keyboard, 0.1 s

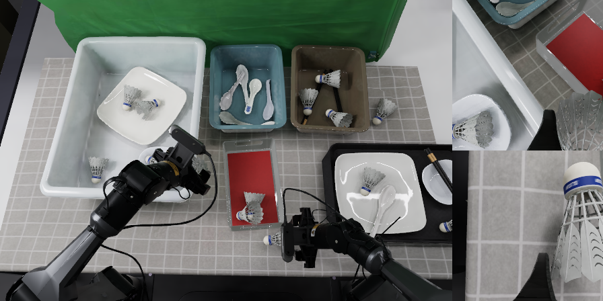R 134 962 148, -38 92 12, -1 -13 99, 60. L -105 772 283, 32 84 43, 79 2 -62, 60. Camera 1016, -4 92 39, 100 4 0

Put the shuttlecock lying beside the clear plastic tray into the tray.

R> r21 i4 q6 l2 x1 L> d27 f7 w7 k1 e1 x2
